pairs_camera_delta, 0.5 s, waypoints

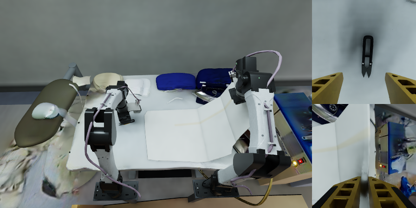R 388 -30 713, 46 17 87, 87 -29 -40, 9. L -180 75 950, 2 55 83, 31 79 -53, 59. Camera 887, -1 -56 -83

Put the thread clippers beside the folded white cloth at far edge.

R: position x=+0 y=+0 z=+1 rotation rx=-0.2 ry=+0.1 rz=+0.1 grip=-9 | L: position x=+3 y=+6 z=+5 rotation rx=-1.2 ry=+0.4 rz=+1.2 grip=+1
